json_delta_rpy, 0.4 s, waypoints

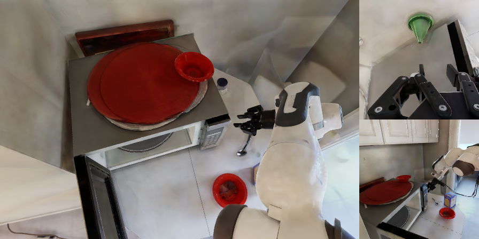R 695 -147 175, 33 64 -69, -88 48 2, 44. Camera 344 131 923, 45 -3 -89, -7 -100 0

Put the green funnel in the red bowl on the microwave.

{"arm": {"position": {"x": 27.6, "y": 3.3, "z": -51.6}, "rotation": {"roll": -3.1, "pitch": 1.3, "yaw": 9.6}, "grip": 0.50}}
